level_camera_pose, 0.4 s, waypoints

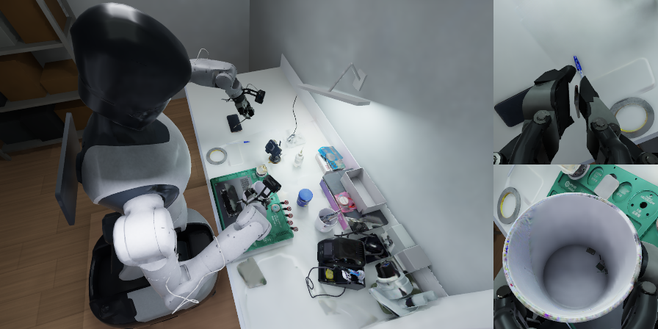R 50 924 500, 9 61 79, 73 50 -47, 94. L 16 881 918, 41 91 -8, -20 1 -98, 3. Camera 1085, 0 82 58, 100 -1 0
R512731375509561579573550453094 L504720479541591492480501402003

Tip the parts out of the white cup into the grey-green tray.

R512733360511565575557558442053 L504720479541591492479500402000
